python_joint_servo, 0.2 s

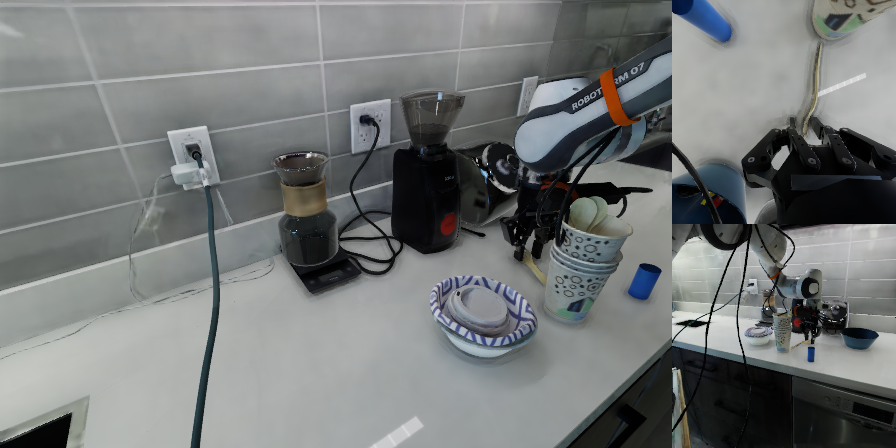R joints -14 44 21 -89 -19 126 6, 686 34 15, -5 -2 -100, -16 99 -1, 37. Camera 85 400 429, 88 6 -47, 4 -100 -6
arm.servo_j([-0.251, 0.762, 0.371, -1.558, -0.340, 2.206, 0.103])
arm.gripper.move(0.037)

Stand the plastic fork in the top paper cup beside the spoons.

arm.gripper.move(0.000)
